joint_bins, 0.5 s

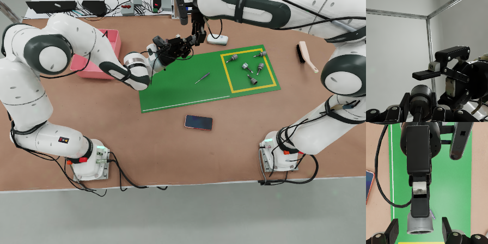R joints 41 10 4 -93 3 105 -54, 426 -63 375, -1 8 -100, 99 15 0, 60. L joints -15 31 -27 -125 -136 86 81, 424 -45 365, 14 -83 54, -9 54 84, 32. Camera -174 26 1018, 31 -2 -95, -4 -100 1

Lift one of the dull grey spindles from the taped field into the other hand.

112 99 120 79 191 169 76 171 128 129 128 129 130 128 128 0
